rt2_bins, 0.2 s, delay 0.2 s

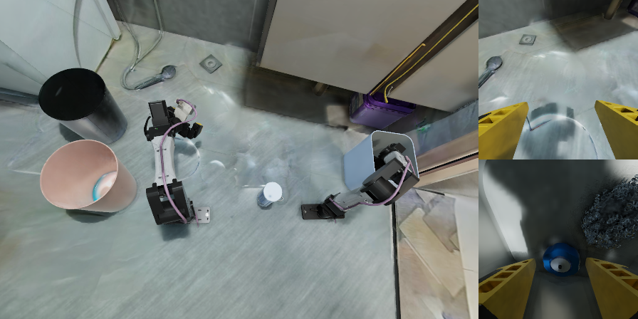R 196 -517 34, 14 0 -99, -98 15 -14, 72. L 369 293 197, 63 -44 -64, -58 -81 -1, 94. Camera -119 185 1045, 34 -10 -93, -4 -99 10

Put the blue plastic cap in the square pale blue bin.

0 127 127 156 122 128 127 62 128 128 128 128 128 128 1
